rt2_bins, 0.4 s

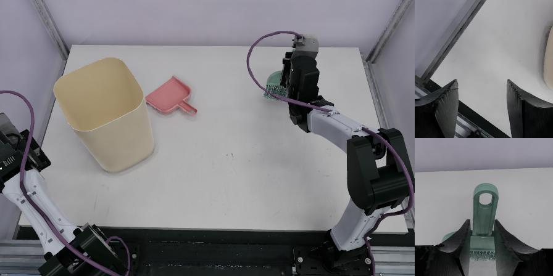R 514 -213 200, 98 -8 -20, -8 -100 0, 24. L 191 482 176, 55 42 -72, 61 -79 1, 55. Camera -173 12 956, 50 2 -87, 2 -100 -1

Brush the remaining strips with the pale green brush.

0 215 111 133 128 124 127 255 128 128 128 128 128 128 109
